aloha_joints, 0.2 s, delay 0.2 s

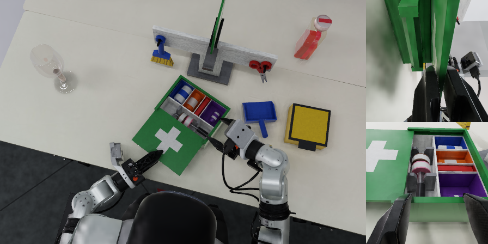R joints -26 -22 5 -16 -1 39 63, 297 -34 78, 35 84 -42, 92 -38 1, 50. L joints 22 20 9 -18 -99 45 -16, 204 93 63, 77 -63 0, 0 0 100, 5. Camera 74 -2 940, 25 6 -97, 24 -97 0
[0.376, 0.342, 0.153, -0.321, -1.731, 0.789, -0.282, 0.06, -0.450, -0.382, 0.080, -0.280, -0.012, 0.688, 1.104, 0.61]

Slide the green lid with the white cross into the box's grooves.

[0.310, 0.287, 0.176, -0.293, -1.718, 0.836, -0.236, 0.00, -0.453, -0.386, 0.087, -0.287, -0.017, 0.719, 1.104, 0.61]
